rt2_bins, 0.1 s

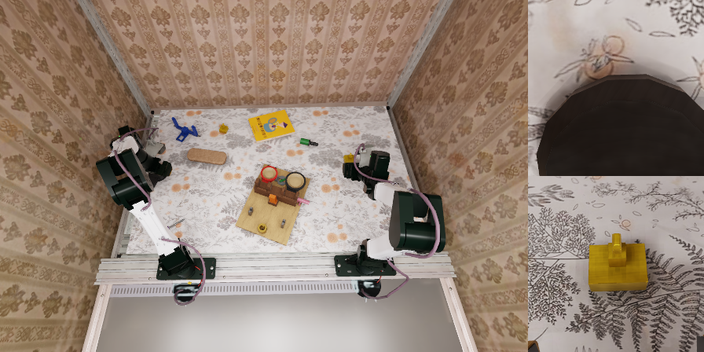R 368 -334 70, 77 3 -64, 4 -100 0, 68. L 397 483 25, 17 -5 -98, -28 -96 1, 92. Camera -169 16 958, 49 2 -87, -1 -100 -3

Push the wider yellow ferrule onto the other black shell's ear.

0 128 128 128 128 128 128 65 128 128 128 128 128 128 0
